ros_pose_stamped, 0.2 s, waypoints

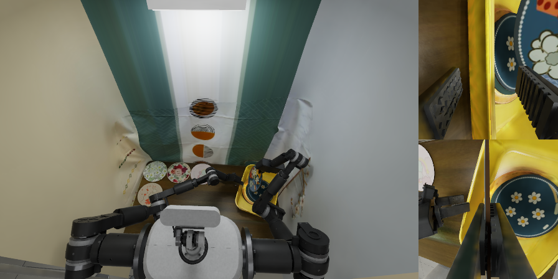R 498 -354 223, 16 31 -94, -1 -95 -32, 3. L 480 -232 86, 9 -69 -71, -28 -71 65, 46. Camera -109 -58 1276, 63 3 -77, 4 -100 -1
right_pose: {position: {x: 0.4976, y: -0.3541, z: 0.2229}, orientation: {x: -0.984, y: 0.020, z: -0.078, w: 0.162}}
right_gripper: {position: 0.0025}
left_pose: {position: {x: 0.4805, y: -0.2315, z: 0.0860}, orientation: {x: 0.919, y: -0.115, z: 0.094, w: 0.366}}
left_gripper: {position: 0.0460}

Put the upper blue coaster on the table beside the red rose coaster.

right_pose: {position: {x: 0.4942, y: -0.3566, z: 0.2358}, orientation: {x: -0.982, y: 0.031, z: -0.097, w: 0.161}}
right_gripper: {position: 0.0000}
left_pose: {position: {x: 0.4803, y: -0.2268, z: 0.0941}, orientation: {x: 0.919, y: -0.114, z: 0.093, w: 0.366}}
left_gripper: {position: 0.0800}
